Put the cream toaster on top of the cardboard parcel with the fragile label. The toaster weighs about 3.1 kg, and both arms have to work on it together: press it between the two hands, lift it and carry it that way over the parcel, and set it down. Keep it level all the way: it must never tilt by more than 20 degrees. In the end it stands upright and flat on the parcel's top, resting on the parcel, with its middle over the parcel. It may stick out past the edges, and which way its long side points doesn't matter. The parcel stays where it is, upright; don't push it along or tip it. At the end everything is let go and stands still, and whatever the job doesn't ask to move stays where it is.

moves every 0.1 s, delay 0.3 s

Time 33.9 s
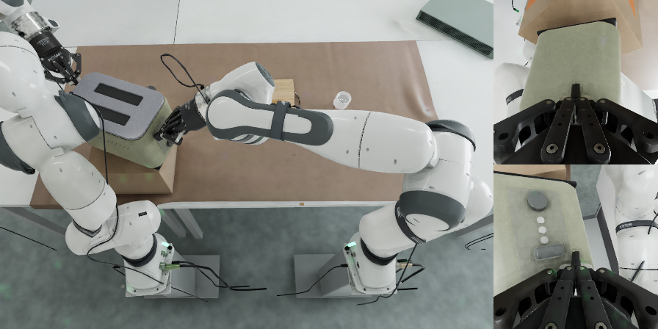C564 R436687367417554485503478403000e591640319 L374691411552567447566509575000e390648349

R461460559498509515500 L526473460492507491500
R465460561499510515500 L529474460493507491500
R469461562499510514500 L533474459493507490500
R472461561500510514500 L535474457492507490500
R474460561500510514500 L536472455492506490500
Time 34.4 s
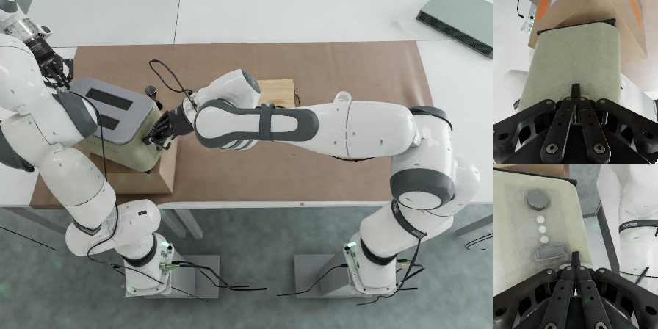C564 R428690366416553485503478403000e587642329 L367695411552567447566509575000e387650351

R475459561500509514500 L537471454492506490500
R478464559500509513500 L535472457492506490500
R480469557500508511500 L533475459493506491500
R481476554500507510500 L530479463493506492500
R483482551500507509500 L527483466494506493500
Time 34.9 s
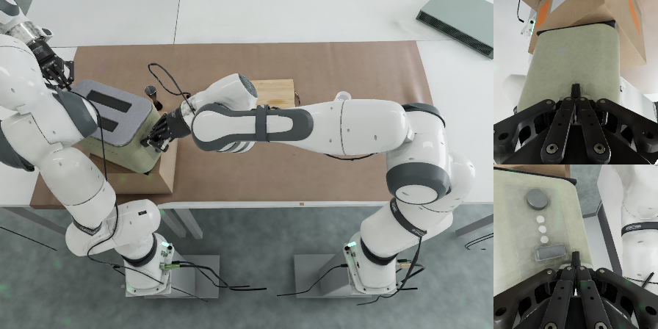C564 R426693366416552486502477403000e585643332 L366698411552567447566508575000e387650352

R485489545500506507500 L522489471495505494500
R487494540500504505500 L516495476497504496500
R486488541501504506500 L516495477497504496500
R486488540501504506500 L516495477497504496500
R486488540501505506500 L516495477497504496500
